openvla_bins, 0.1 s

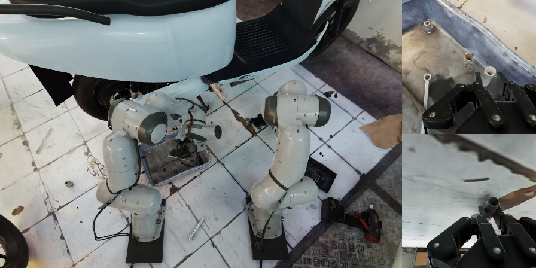R 333 -81 1383, -61 4 79, -48 78 -41, 22. L -137 29 1309, -65 11 75, 35 -83 43, 32. Camera 1208, -1 -47 -88

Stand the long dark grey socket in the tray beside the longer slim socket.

122 127 121 121 128 137 0 131 127 124 128 128 128 91
